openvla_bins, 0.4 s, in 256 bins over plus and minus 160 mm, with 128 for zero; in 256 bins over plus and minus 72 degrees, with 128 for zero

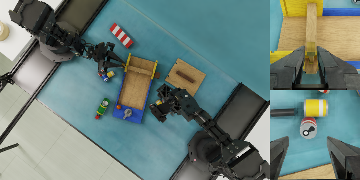R 155 53 987, -12 15 98, -66 -75 4, 48. L -63 -125 984, 91 28 30, -27 96 -6, 10. Camera 1068, 0 -6 -100

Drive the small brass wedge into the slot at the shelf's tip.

128 128 128 128 128 128 199 129 129 126 127 130 128 0
